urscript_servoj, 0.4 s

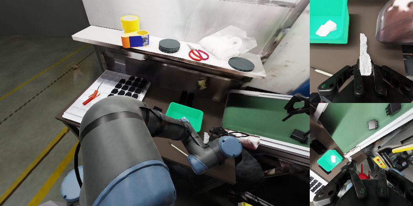R joints -80 -74 -94 -103 90 49, 378 -370 404, 0 0 -100, -65 -76 0, 60. L joints -136 -116 -111 -27 106 -44, 381 -189 47, 38 -1 -93, -1 -100 0, 35. Camera -6 20 778, 63 19 -75, 33 -94 3
servoj([-1.4021, -1.2847, -1.6322, -1.7944, 1.5716, 0.8615]) # right
rq_move(82) # right
servoj([-2.3785, -2.0258, -1.9453, -0.4663, 1.8426, -0.7701]) # left
rq_move(152) # left

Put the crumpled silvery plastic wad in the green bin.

rq_move(81) # right
servoj([-2.3799, -2.0247, -1.9419, -0.4733, 1.8447, -0.7707]) # left
rq_move(255) # left
